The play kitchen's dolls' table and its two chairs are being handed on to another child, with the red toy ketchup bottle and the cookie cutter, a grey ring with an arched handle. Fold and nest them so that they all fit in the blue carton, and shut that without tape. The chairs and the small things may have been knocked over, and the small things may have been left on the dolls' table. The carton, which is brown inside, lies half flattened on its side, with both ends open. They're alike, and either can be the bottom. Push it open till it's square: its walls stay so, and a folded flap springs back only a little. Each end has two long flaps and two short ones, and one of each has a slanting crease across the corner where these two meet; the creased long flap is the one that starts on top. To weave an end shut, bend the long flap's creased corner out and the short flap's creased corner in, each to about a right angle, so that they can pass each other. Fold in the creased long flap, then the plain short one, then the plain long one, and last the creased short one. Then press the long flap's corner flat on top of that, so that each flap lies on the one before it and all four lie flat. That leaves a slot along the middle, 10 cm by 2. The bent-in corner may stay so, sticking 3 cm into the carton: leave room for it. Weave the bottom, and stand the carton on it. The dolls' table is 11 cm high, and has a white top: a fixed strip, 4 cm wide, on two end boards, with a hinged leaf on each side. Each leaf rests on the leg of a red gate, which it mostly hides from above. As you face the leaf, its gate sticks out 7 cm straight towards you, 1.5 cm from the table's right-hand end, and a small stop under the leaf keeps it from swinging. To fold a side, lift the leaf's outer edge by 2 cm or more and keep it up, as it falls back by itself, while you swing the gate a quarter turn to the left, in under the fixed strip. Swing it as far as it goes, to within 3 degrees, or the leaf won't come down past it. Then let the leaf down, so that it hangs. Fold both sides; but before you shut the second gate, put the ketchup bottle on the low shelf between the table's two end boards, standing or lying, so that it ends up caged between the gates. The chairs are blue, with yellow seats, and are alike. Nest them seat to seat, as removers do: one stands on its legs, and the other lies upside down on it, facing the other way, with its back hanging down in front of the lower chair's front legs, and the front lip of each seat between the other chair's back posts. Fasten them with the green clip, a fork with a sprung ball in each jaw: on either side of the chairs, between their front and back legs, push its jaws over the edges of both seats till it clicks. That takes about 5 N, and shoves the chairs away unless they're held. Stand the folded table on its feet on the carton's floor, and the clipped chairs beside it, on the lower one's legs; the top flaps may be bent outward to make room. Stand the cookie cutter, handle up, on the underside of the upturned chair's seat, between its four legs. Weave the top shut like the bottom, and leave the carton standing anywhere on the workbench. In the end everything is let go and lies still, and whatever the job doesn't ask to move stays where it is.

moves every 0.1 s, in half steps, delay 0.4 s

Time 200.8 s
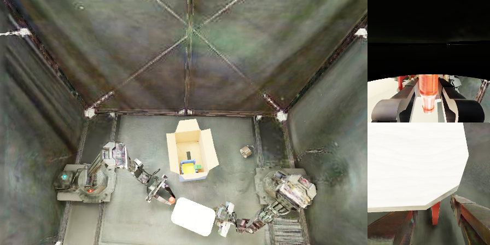C564 R534803270424557529536500593030 L490796283580514442559499581027

R578402482512486483500
R529404473505482492500
R476406461497480508500
R434426477494490515500
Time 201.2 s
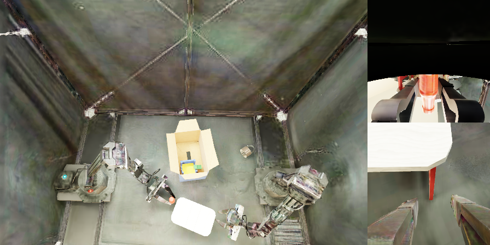C564 R545792267424558530534496594030 L490796283580514442559499581027

R420446494496498518500
R413458507496504518500
R437474503499504514500
R437494503498506502500
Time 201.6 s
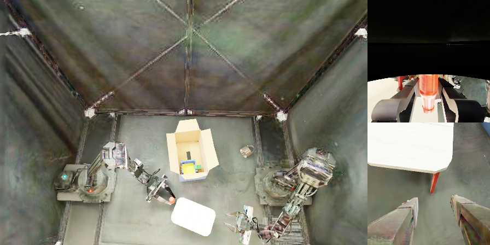C564 R549776262422558524522490597030 L490796283580514442559499581027

R429510503497510492500
R419516507495512487500
R439512508495510491500
R447500504492508499500
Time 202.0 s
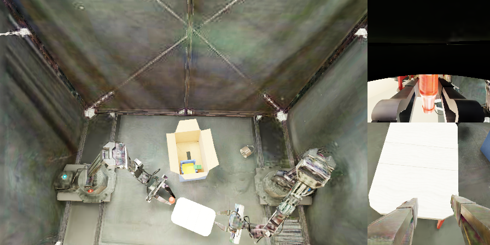C564 R537770263418552524524493597030 L490796283580514442559499581027

R452490501491508505500
R453486505491508505500
R457488506491506505500
R463486504493506505500
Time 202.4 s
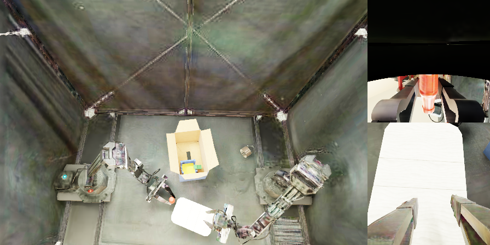C564 R526773265423557528530492595030 L490796283580514442559499581027

R470488501493504505500
R472488501495504506500
R472488501495504506500
R474488503495504506500
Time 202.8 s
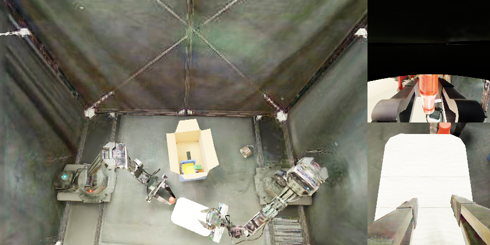C564 R520773266424558529533496594030 L490796283580514442559499581027

R474488501493502505500
R480488502495502506500
R486490501
R488490499
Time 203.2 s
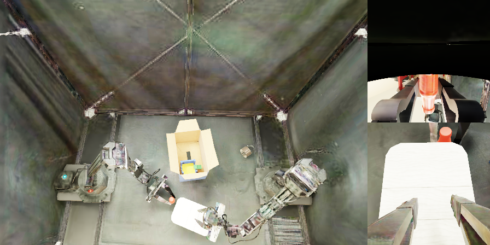C564 R517772266424557530535498594030 L490796283580514442559499581027

R488490497
R488488497
R490490497
R494494501
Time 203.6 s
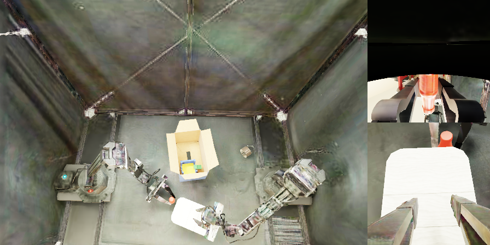C564 R515772267423557530536499593030 L490796283580514442559499581027

R496496500
R496496500
hold
hold
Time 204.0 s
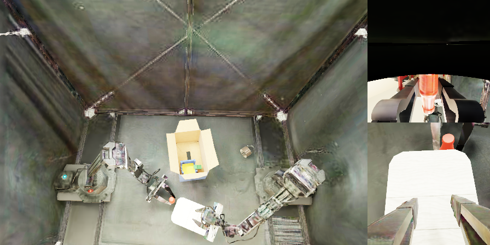C564 R514771266423556530536500593030 L490796283580514442559499581027

hold
hold
hold
hold
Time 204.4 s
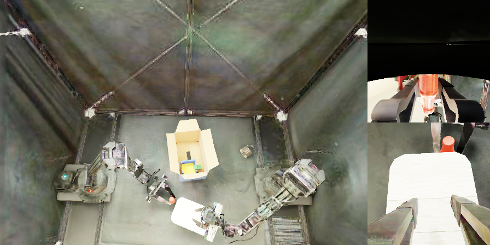C564 R514770267422556530536500593030 L490796283580514442559499581027

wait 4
R502516498495500489470 L513506487
R504534498492500479470 L525514476
R504542496489500473484 L540514462
R504544496487500470500 L549512457
R502536496490500481500 L553510457
R502528498495502491500 L555508460
R502522498 L552508461
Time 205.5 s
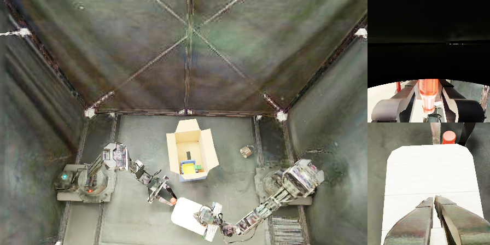C564 R514774266427562528536500593000 L493797281580514442558499581027

R502522496 L550508461
R502522496 L548506467
R504526498 L544506468
R506520501 L539506472
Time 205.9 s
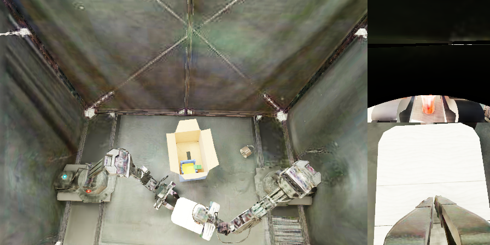C564 R514780266434570526536500593000 L502797274580514442559499581027

R510520501 L535508478
R512520501 L524508482
R512518501 L522506484
R512518501 L520504486
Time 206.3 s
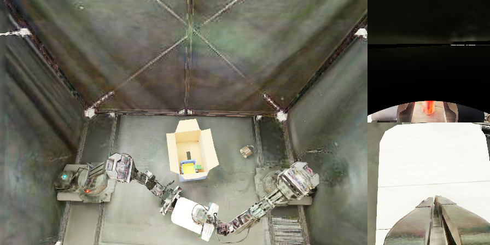C564 R513781266433570525537502593000 L509797268580514442559499581027

R512518505 L518504486
R512518503 L517504488
R512518503 L515504488
R512516503 L513504491
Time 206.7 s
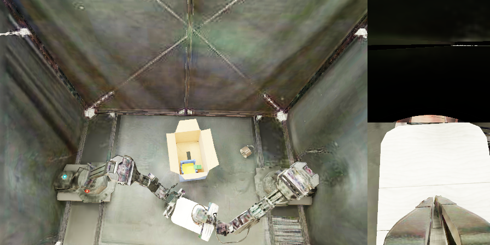C564 R513781266432569525536502593000 L513798266580514442559499581027

R510516503 L507508493
R512518503 L504510496
R512518503 L504510496
R510516503 L506504497
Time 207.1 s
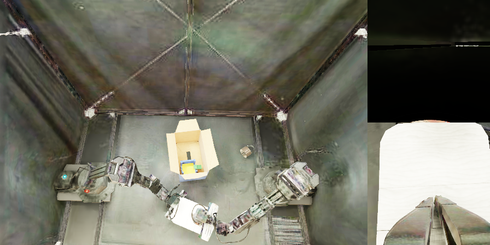C564 R512781266432569525536502593000 L515798264580515442559499581027

R510516503 L504502496
R512516503 L504500496
R512516501 L504500496
R512516503 L505500494
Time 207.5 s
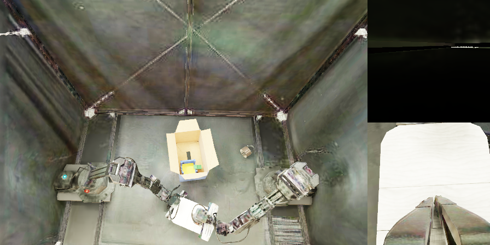C564 R512781266432569525536502593000 L515799264580515442559500581027

R512518503 L502500496
R512518503
R512516503
R512518501
R512516503
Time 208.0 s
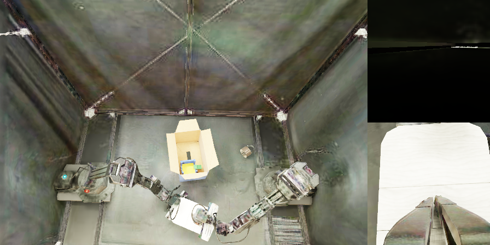C564 R512781266432569525536502593000 L516799264580515442559500581027

R510516503
R512516503
R512516503
R512518501
R512516503
R512516503
R512516503
R512518503
R512518503
R512518503 L500500500500500500514
R512518503 L500500500500500500514
R512518503 L500500500500500500511
R510516501
R512518503
R512518503
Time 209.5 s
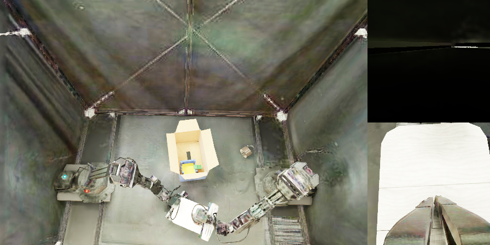C564 R512781266432569525536502593000 L516800263580514442559500581033

R512516503
R512516501 L485500510
R512518503 L471498523
R512516503 L460496532
R512516503 L458490540
R512516503 L449488547
R512518503 L440488550
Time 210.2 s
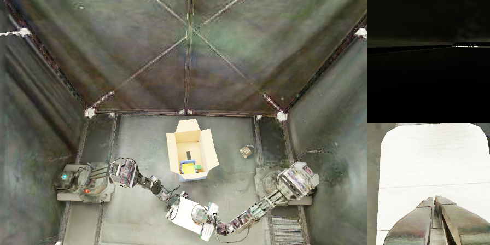C564 R512781266432569525536502593000 L515800263580514441559500581039

R512518503 L434488553502496500500
R510516501 L428492553504496500500
R512518503 L446494537
R512516503 L452496517514490499500
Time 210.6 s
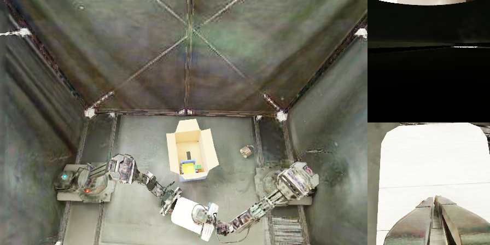C564 R512781266432569525536502593000 L507800269580514441559500580039

R512518501 L449498503526482501500
R510516505 L449498485534478502500
R512518503 L454502479534476504500
R512516501 L458504477534476504500
